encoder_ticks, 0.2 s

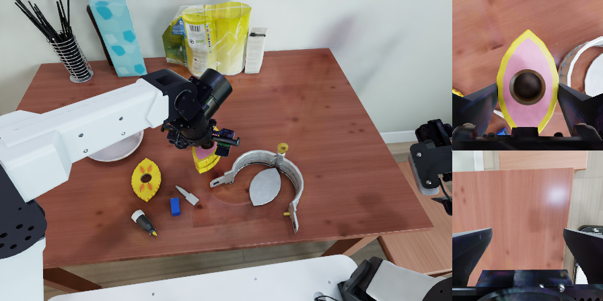R joints -46 66 62 -65 -4 -133, 185 -466 183, 29 -18 -94, -96 -2 -29, 87. L joints -49 119 106 -57 -9 -23, 343 -30 132, 33 -13 -93, -38 -92 0, 64. Camera -35 -37 623, 59 -6 -80, -11 -99 0
1526,2800,2753,1303,2006,534,87,1487,3403,3257,1395,1944,1787,64

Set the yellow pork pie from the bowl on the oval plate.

1526,2800,2753,1303,2006,534,88,1458,3430,3293,1377,1943,1779,62
